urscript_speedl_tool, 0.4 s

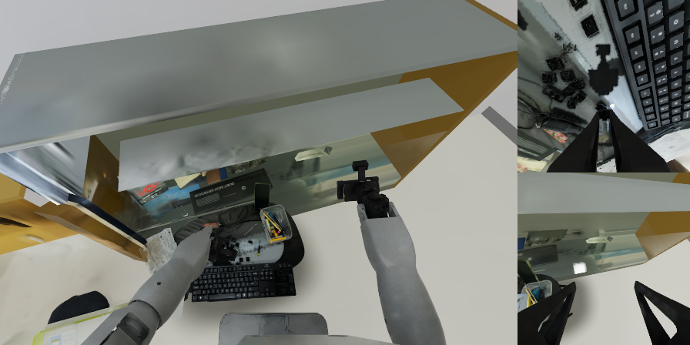R 338 742 426, 6 63 77, 99 -14 4, 89. L -196 1047 247, -1 100 1, -32 0 -95, 17. Base. Camera 1088, 0 85 53, 100 1 0

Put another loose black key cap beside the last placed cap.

speedl(in_tool([0.000, 0.000, 0.000, 0.00, 0.00, 0.00]), a=5) # right
rq_move(2) # right
speedl(in_tool([0.135, -0.009, 0.012, -0.01, 0.00, -0.52]), a=5) # left
rq_move(225) # left
set_base([0.000, 0.000, 0.000])
